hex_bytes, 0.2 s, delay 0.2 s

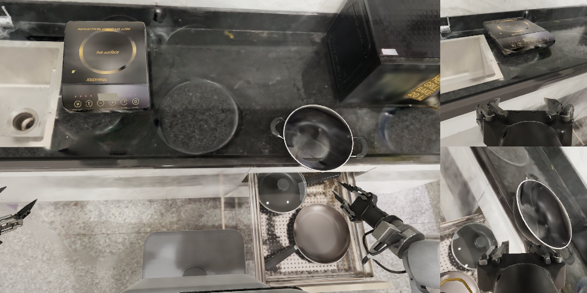R 417 784 162, -26 69 68, 42 -55 72, 28. L -445 753 121, 29 61 74, 94 -3 -34, 88. Camera 846, 8 94 33, 100 -9 0

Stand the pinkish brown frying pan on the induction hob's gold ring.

6526CB8E772E6F0916AE9800800800800800800000
